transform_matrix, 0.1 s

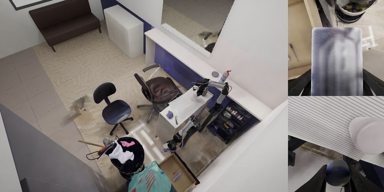R 243 -74 475, -2 10 -99, 37 -92 -11, 32. L -21 668 370, 4 31 -95, 95 -30 -6, 66. Camera -263 1209 2139, 45 -35 -82, -61 -79 0
right matrix: 0.928 0.373 -0.023 0.243 0.373 -0.922 0.105 -0.074 0.018 -0.106 -0.994 0.475; gripper: 0.032
left matrix: 0.306 0.951 0.039 -0.021 0.902 -0.303 0.306 0.668 0.303 -0.059 -0.951 0.370; gripper: 0.066

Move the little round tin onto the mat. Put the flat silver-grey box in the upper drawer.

right matrix: 0.820 0.572 0.011 0.275 0.570 -0.818 0.072 0.000 0.050 -0.053 -0.997 0.441; gripper: 0.000
left matrix: 0.164 0.986 0.040 -0.089 0.905 -0.167 0.391 0.710 0.392 -0.028 -0.919 0.353; gripper: 0.025
